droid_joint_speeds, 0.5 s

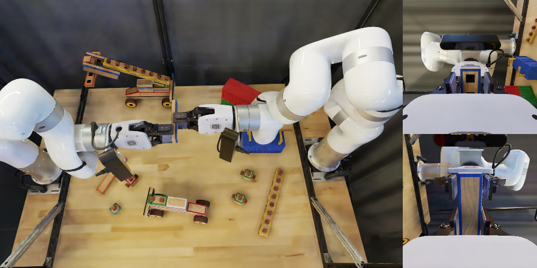R joints 207 -18 -214 28 -6 -79 -81, 21 5 324, 0 100 0, -1 0 100, 31. L joints 21 11 -28 21 -6 -81 95, -20 24 324, 0 -100 0, 0 0 -100, 45. Camera -350 -63 988, 44 0 -90, -4 -100 -2

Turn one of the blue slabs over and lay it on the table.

[0.00, 0.00, 0.00, 0.00, 0.00, 0.00, 0.00, 0.78, 0.00, -0.21, -0.01, -0.23, -0.03, 0.01, -0.10, 0.47]
